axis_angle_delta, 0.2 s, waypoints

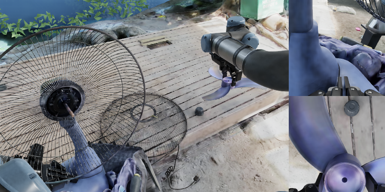R 589 -758 188, -14 -1 -99, 98 -15 -14, 68. L 476 98 208, -38 -80 -47, -93 31 21, 7. Camera -86 167 1065, 62 -39 -67, -53 -84 0

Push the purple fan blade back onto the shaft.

right position: -4.6 7.6 7.8; rotation: -0.72 -0.03 0.70 3.6; gripper: 2.8
left position: 0.0 0.1 -0.1; rotation: 0.43 0.52 -0.74 0.3; gripper: 0.6
